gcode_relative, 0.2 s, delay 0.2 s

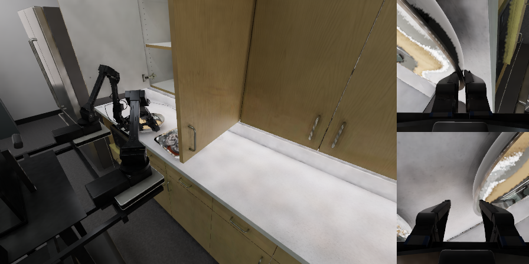R 407 195 74, 43 42 -80, 0 88 47, 48. L 299 421 50, 52 42 -74, -85 23 -47, 7. Camera -228 -897 780, 61 59 -52, 70 -72 0

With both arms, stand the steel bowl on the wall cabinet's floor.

T1 G91 G1 X0.2 Y-0.8 Z-1.2 A0.0 B0.0 C0.0 S48.3
T2 G91 G1 X0.0 Y0.0 Z0.0 A0.0 B0.0 C0.0 S0.0
